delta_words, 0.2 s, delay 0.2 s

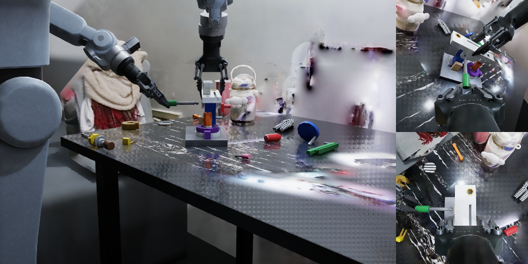R 38 177 1301, -1 97 26, 100 0 1, 54. L -95 204 1319, 72 59 -36, 1 -52 -85, 19. Camera 304, 0 22 98, 100 0 0

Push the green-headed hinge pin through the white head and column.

R down 1 near 1 tipaway 0 close 41 L right 6 down 3 near 3 tipaway 0 close 19
